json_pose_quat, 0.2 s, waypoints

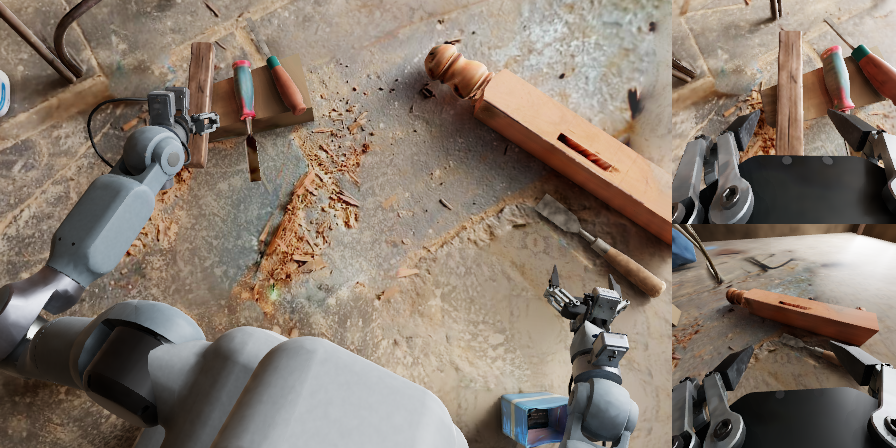R 435 -338 241, 81 20 -55, 26 -97 3, 101. L 417 511 172, 52 23 -82, 41 -91 0, 91. Camera 110 29 1431, 17 8 -98, 42 -91 0
{"right": {"position": [0.435, -0.338, 0.241], "rotation": [0.048, -0.870, -0.123, -0.475], "gripper": 0.101}, "left": {"position": [0.417, 0.511, 0.172], "rotation": [0.062, -0.934, -0.201, -0.289], "gripper": 0.091}}

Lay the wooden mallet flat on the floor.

{"left": {"position": [0.423, 0.514, 0.163], "rotation": [0.063, -0.934, -0.200, -0.290], "gripper": 0.090}}
